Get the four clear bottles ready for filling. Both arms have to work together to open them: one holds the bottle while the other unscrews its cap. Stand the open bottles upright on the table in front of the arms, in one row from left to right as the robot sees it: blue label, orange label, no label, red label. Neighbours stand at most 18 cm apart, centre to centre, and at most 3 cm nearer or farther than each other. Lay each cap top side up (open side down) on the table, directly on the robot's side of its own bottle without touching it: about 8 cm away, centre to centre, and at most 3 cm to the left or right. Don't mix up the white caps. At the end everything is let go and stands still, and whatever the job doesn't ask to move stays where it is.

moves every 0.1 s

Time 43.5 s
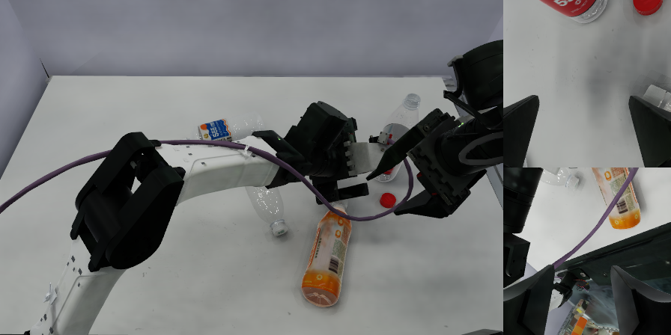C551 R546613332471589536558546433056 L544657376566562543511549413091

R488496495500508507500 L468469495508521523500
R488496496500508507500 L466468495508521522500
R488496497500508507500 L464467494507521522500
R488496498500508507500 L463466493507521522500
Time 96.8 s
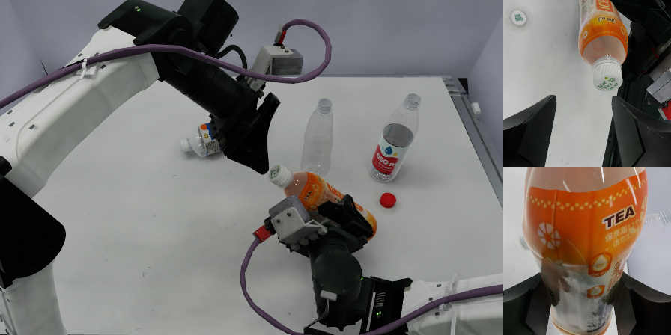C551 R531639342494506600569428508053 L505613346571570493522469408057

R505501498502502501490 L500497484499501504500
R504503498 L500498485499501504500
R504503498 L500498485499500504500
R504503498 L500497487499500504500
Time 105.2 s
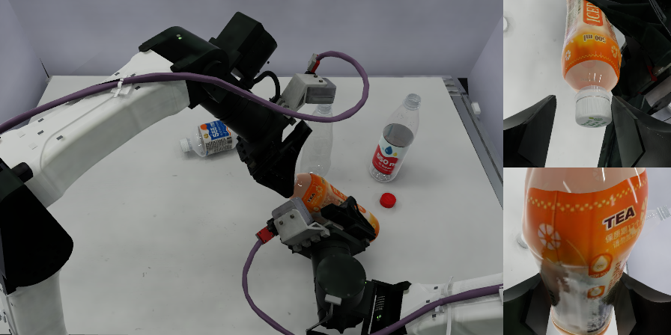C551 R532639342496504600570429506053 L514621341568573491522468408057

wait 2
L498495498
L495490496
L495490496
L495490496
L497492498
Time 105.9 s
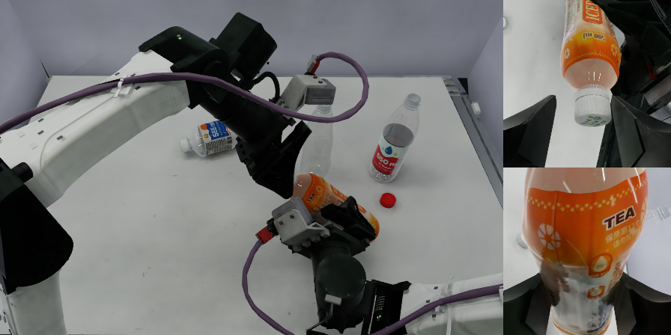C551 R532639342496504600570429506053 L514621340568573491522467408057

L499494499
L501497501
L503499502
L503500503
L503500503
L503500503
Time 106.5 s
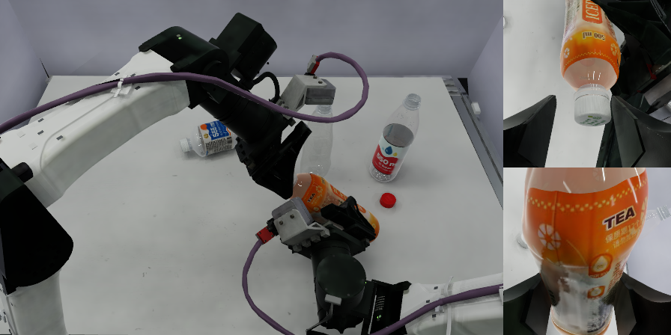C551 R532639342496504600570429506053 L514621340568573491522467408057

L502500502
L502500502
L502500502
L502500502
L502500502
L502500502
L502500502
L502501502
L501501501
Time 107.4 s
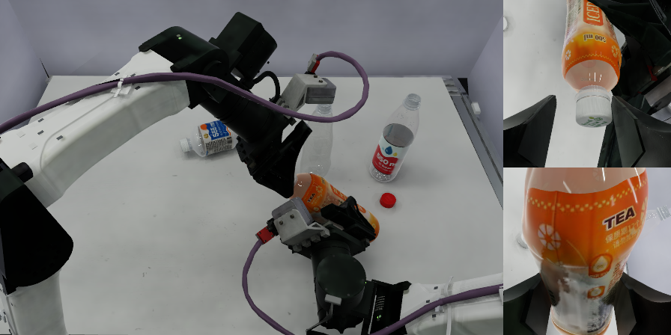C551 R532639342496504600570429506053 L514621341568573491522468408057

hold
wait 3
L497496497
L494490494
L494490494
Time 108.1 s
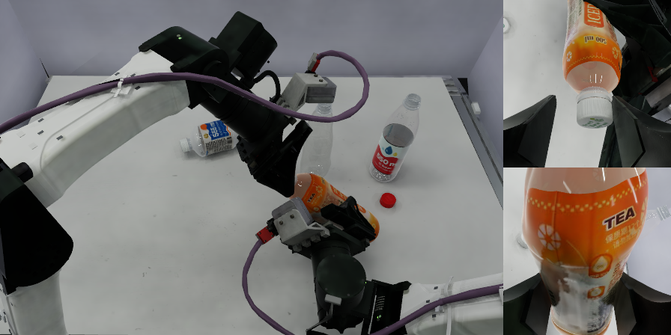C551 R532639342496504600570429506053 L514621341568573491522468408057

L494490494
L497492497
L499494499
L501496501
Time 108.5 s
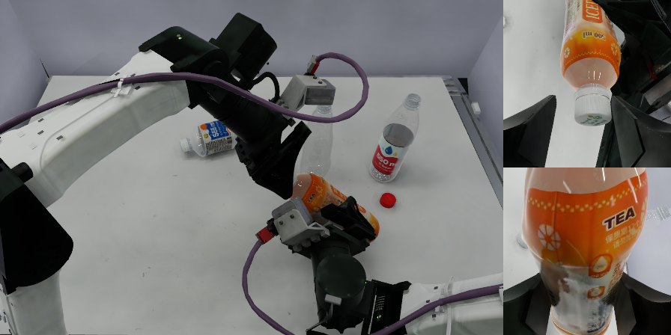C551 R532639342496504600570429506053 L514621341568573491522468408057

L502498502
L503500503
L503500503
L503499503
L502500502
L502500502
L502500502
L502500502
L502500502
L502500502
L502500502
L502500502
L502500502
L502500502
L502500501
hold
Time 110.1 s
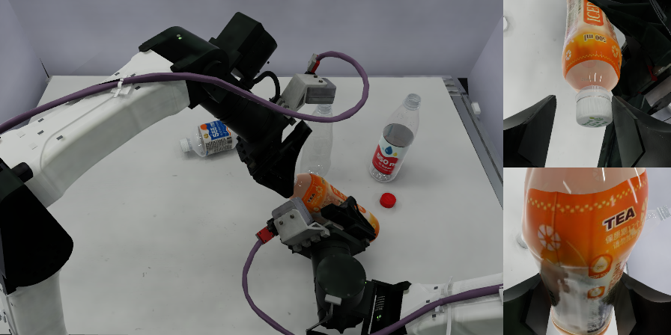C551 R532639342496504600570429506053 L514621341568573491522468408057

hold
L497490496501501499500
L494479492503501498500
L494480492503501498500
L494480492503501498500
L495483494503501498500
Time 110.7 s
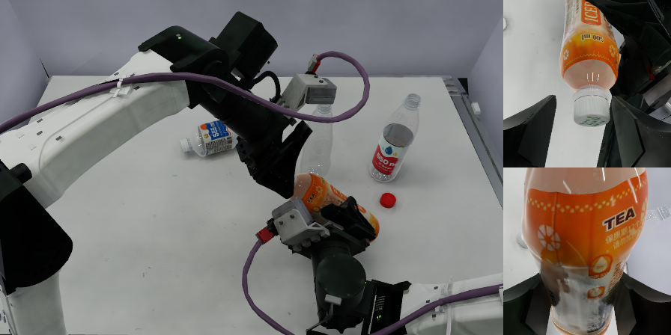C551 R532639342496504600570429506053 L514620340568573491522468408057

L496487496503501498500
L497488497503501498500
L496488497503501498500
L496488497503501498500
L496488497503501498500
L496488497503501498500
L497488497503501498500
L497488497
L497491497
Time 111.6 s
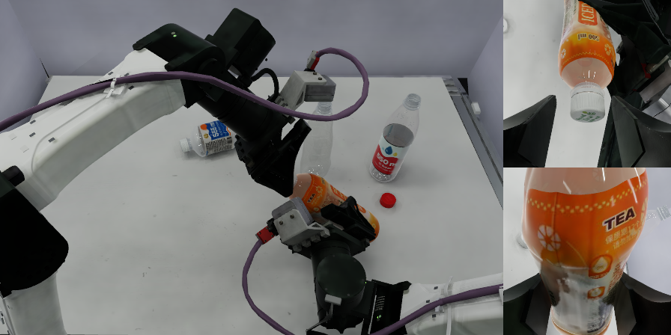C551 R532639342496504600570429506053 L514618340569572492521469407057

L498494498
L498496498
L498496498
L498496498
L498496498
L498496498
L498496499
L498496498
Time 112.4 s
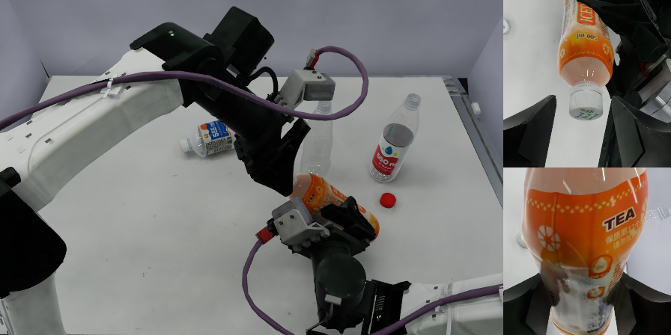C551 R532639342496504600570429506053 L514618340569572492521470407057

L498497499
L499498499
hold
L499499499
hold
L499499499
L499499499
L499499499
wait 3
L497498498
L496497497
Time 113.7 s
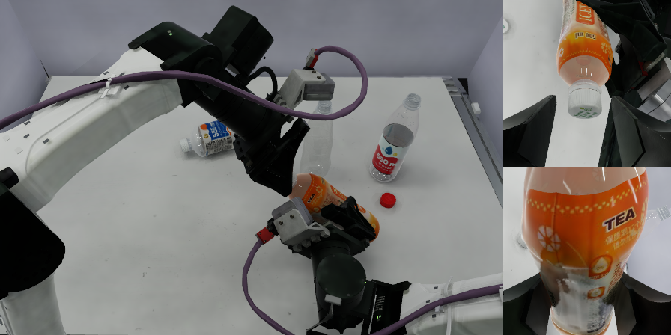C551 R532639342496504600570429506053 L513617340569572492521470407057

L497497498500500500489
L498498498499500500489
L499501499499500501492
L500502499
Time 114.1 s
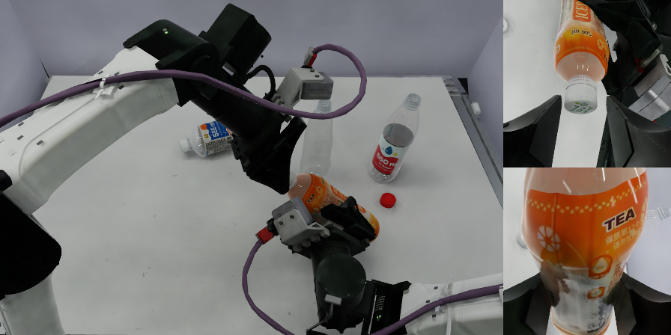C551 R532639342496504600570429506053 L512616339569572492520470407046

hold
hold
L501502502500500500492
L502502503500500500492
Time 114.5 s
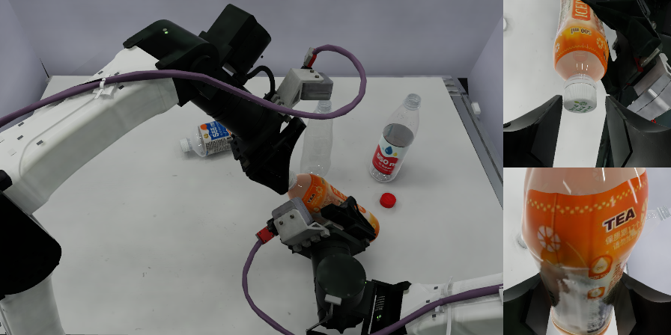C551 R532639342496504600570429506053 L512616339569572492521470407041

L502502502500500500460
L503502502500500500461
L503502502499500500471
L503502502499500500471
L503501502499500500471
L503501502483483501490
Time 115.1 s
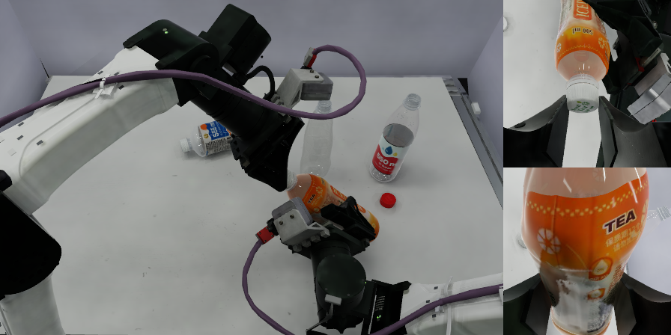C551 R532639342496504600570429506053 L512616339569572493521470407030

L503502502466467503490
L503502502450452505490
L505502501440443505490
R503501499 L506504501434439505490
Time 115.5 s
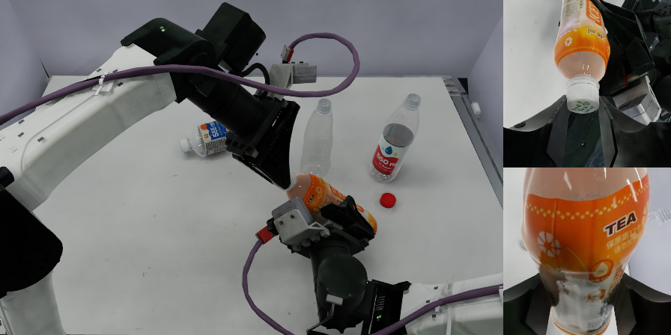C551 R532639342494504600571430507053 L512616339568573493554444437030

R504502499 L506504501432437505490
R505504499 L506505502431437504490
R505504499 L506503502431436504490
R505503500 L505501503433436504490
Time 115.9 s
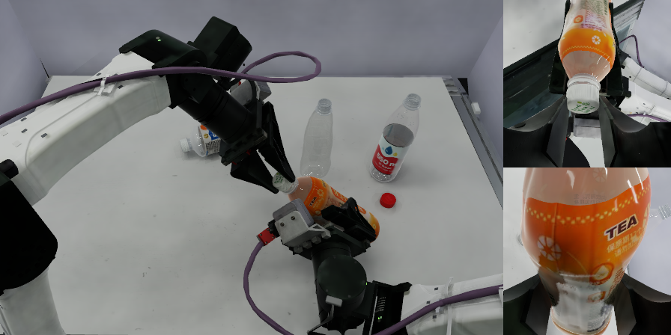C551 R533640341496505600570429506053 L512618338568573489573434516030

R504502500 L505499503434436504490
R502500500 L503495504445447503490
R501499500 L499491505456458501490
L496487505467469500490
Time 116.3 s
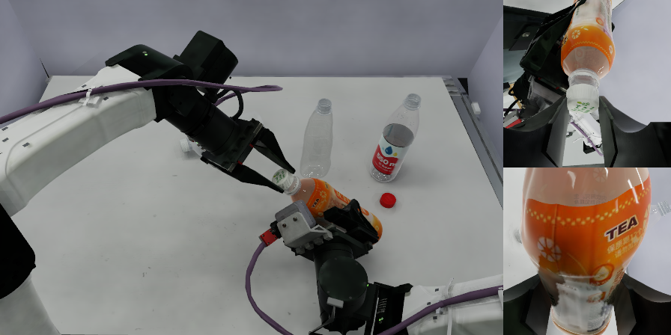C551 R534641341497505600570428505053 L511617338569572489554460574030

L492486505473475499490
L491488504478480499490
L490493502483487500490
L491496500487492500490
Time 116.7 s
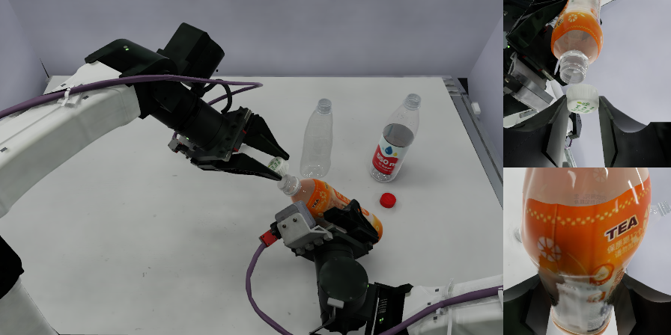C551 R534641341497505600569428506053 L509613340571570492540470587030

L491497500490496500490
R499498500 L492495500493497499490
R499498500 L493493500494498499490
R499498500 L494492501496499498490
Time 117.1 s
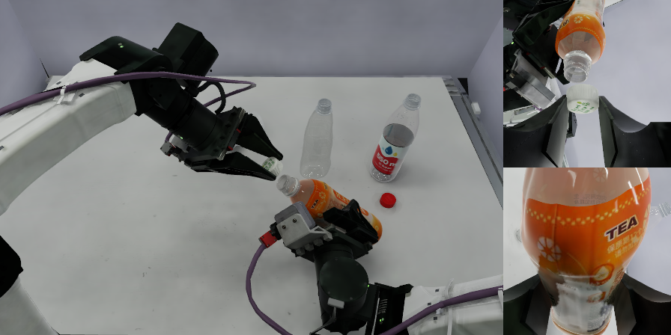C551 R534641341496505600569428506053 L507613340570571490538475589030

R500498501 L495492500496499498490
L497494501496499498490
L498496500497499498490
L499496500497500498490
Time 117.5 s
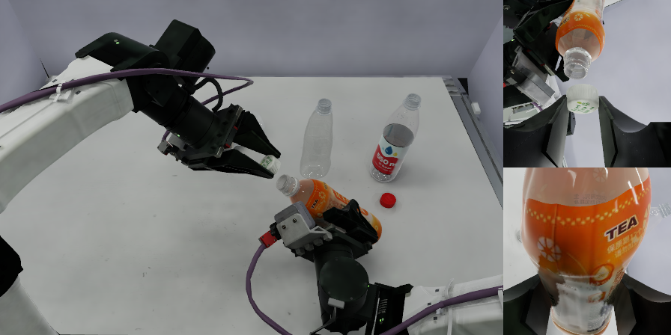C551 R534641341495505600569428507053 L506612340570571490537476590030

L499496500497500498490
L499496500497500498490
L499496500497500498490
L499497501497500498490
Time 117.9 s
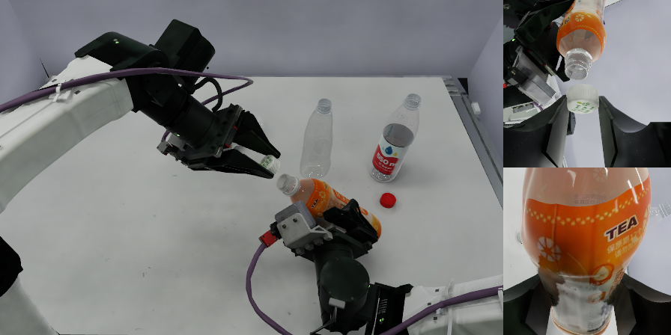C551 R533640341495504600570429506053 L506612340570571490537477590030

L499497501497500498490
L500497501498500498490
L500497501498500498490
L499497501498500498490
L499497501498500498490
L500497501498500498490
L500497501498499498490
L500497501498500498490
L499497501498500498490
R504502502500501502490 L497506509499499502490
R508504504500503504490 L494515517500498506490
R510505506500504507490 L493527526501497512490
R509505506500504508490 L493541534502496517490
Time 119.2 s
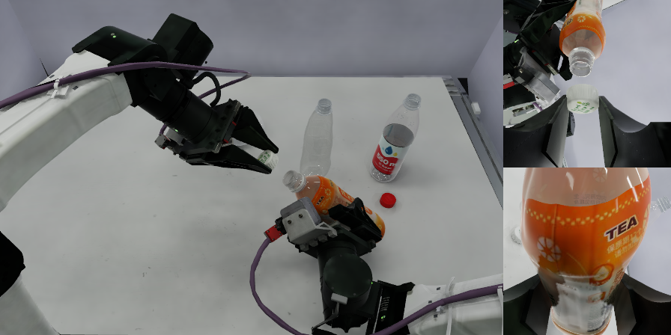C551 R536641343499504600572430504053 L505612342568573492537475589030

R505504505500502508490 L494543531500497516490
R502504506500502508490 L494548529500497518490
R501504507500502509490 L494548529501498519490
R500503508500503508490 L495545529501498518490
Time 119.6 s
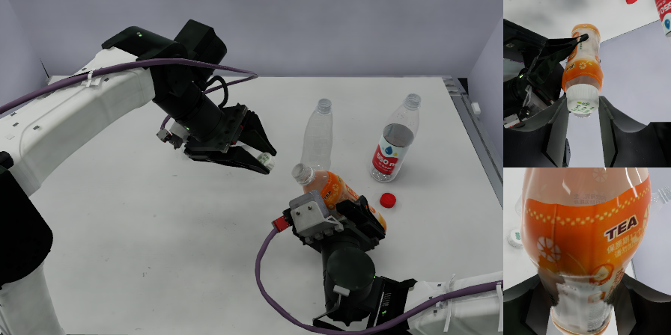C551 R538641345502504600576435501053 L505622350557582496539478589030

R498503509500503509490 L497550528501498520490
R496501511501503510490 L498555525501499521490
R494498512502503511490 L499553522501499520490
R491494514502503512490 L500554521501500520490
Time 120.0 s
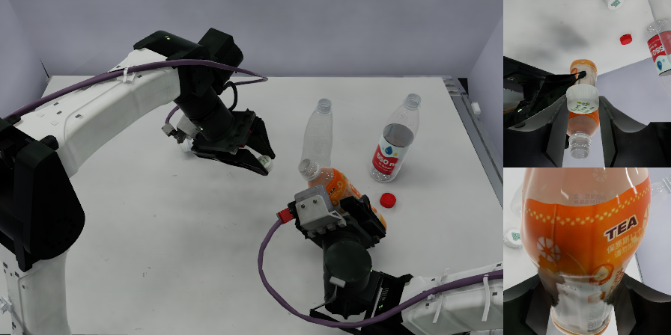C551 R540643347506505600579439498053 L504634358543590499541481589030

R489492514503503513490 L501556521501500521490
R489491514503503512490 L500553521502500520490
R490494514503503511490 L499556520502500521490
R490494514502503511490 L496558518502499521490
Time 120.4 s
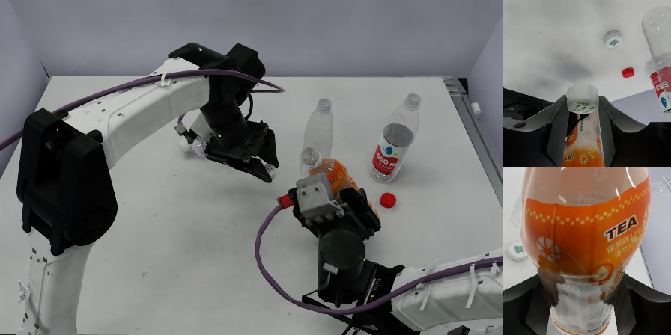C551 R539642351510504599583445494053 L507646363529596501545485588030

R490493514503503512490 L496553517502499519490
R490493515503503513490 L495555515502499518490
R490495516503503512490 L495555515502499517490
R491496514502503510490 L496548514502499514490
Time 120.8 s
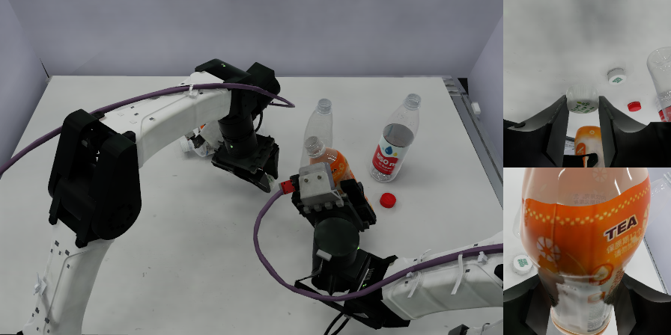C551 R538641354514503599587452489053 L506658366515599503548490587030

R490495515503503511490 L497546511502499510490
R489494515503503512490 L497542508501499507490
R490495514503503510490 L496537506501499505490
R491495516503503511490 L494539501499499505490
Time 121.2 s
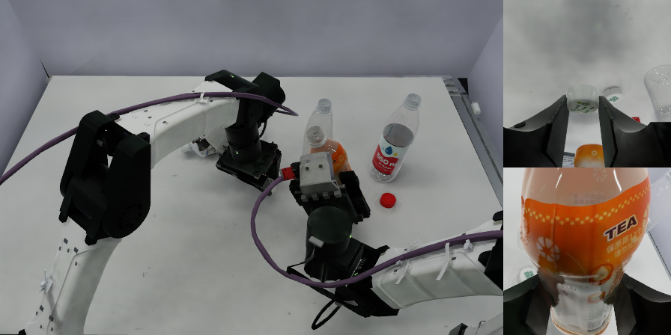C551 R537640358517502599590459485053 L507664369513599506548488587030

R491496516503503511490 L493540499498499506490
R492496515503503510490 L493537498497499506490
R491496513503502509490 L494533499498499506490
R491496512503502509490 L493532498497499506490
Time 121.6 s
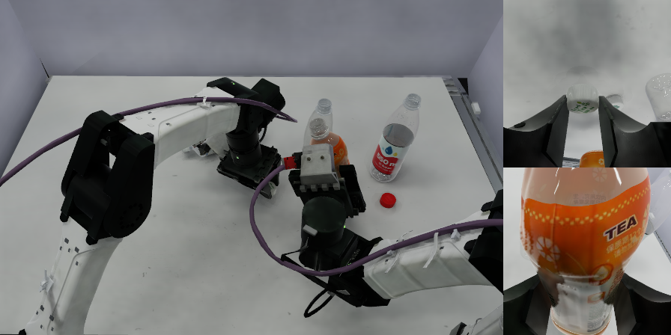C551 R536640361520502598592465482053 L507667370513599507548488587030

R492495513503502509490 L492532496497499506490
R492494513503502509490 L492532495496499506490
R492494513503502509490 L492532495496499506490
R492495511503502508490 L492529495496499506490
